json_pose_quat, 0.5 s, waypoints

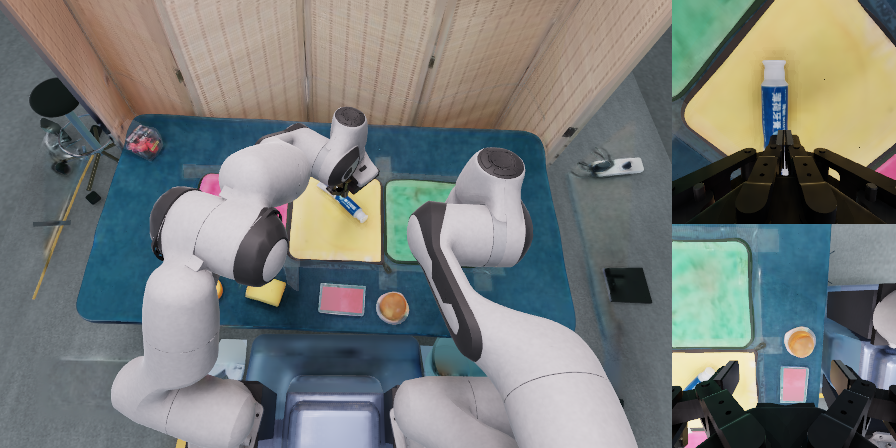R 322 -246 303, -1 2 -100, -100 1 1, 85. L 589 -32 93, 0 1 -100, -69 73 1, 1. Camera -38 -6 1140, 44 0 -90, 2 -100 2
{"right": {"position": [0.322, -0.246, 0.303], "rotation": [0.002, -0.704, 0.710, 0.011], "gripper": 0.085}, "left": {"position": [0.589, -0.032, 0.093], "rotation": [0.002, -0.370, 0.929, 0.004], "gripper": 0.001}}

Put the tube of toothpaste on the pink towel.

{"left": {"position": [0.598, -0.037, 0.095], "rotation": [0.000, -0.359, 0.933, -0.001], "gripper": 0.045}}
